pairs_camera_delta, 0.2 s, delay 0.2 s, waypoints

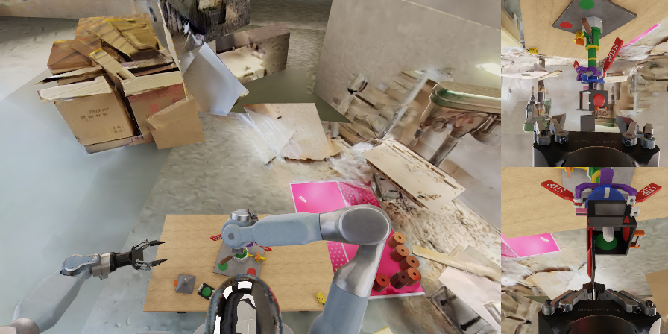R -10 191 1045, 9 -2 100, -99 -14 9, 4. L -345 337 1004, 91 -8 41, -34 -72 61, 74. Camera 1676, 2 -68 -74

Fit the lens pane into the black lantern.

R: position x=+0 y=+6 z=+9 rotation rx=+0.4 ry=-0.5 rz=-0.1 grip=-4 | L: position x=+0 y=+0 z=+0 rotation rx=+0.1 ry=+0.0 rz=+0.1
